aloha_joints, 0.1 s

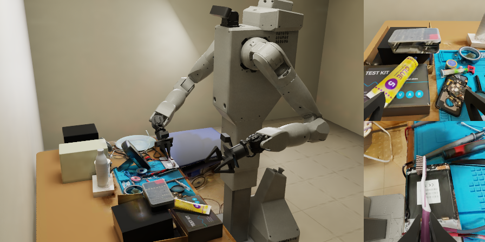R joints -24 -43 59 100 -21 -25 44, 420 -4 34, -5 75 -65, 99 -6 -15, 10. L joints -38 12 33 -126 22 25 20, 386 463 198, 95 -1 -33, 0 -100 1, 89. Camera 966 1697 884, -32 -88 -34, -94 34 0
[-0.656, 0.213, 0.581, -2.198, 0.390, 0.432, 0.350, 0.99, -0.412, -0.753, 1.034, 1.741, -0.375, -0.429, 0.762, 0.11]

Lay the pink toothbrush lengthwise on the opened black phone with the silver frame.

[-0.656, 0.213, 0.581, -2.198, 0.390, 0.432, 0.350, 0.99, -0.417, -0.744, 1.040, 1.727, -0.367, -0.416, 0.767, 0.00]
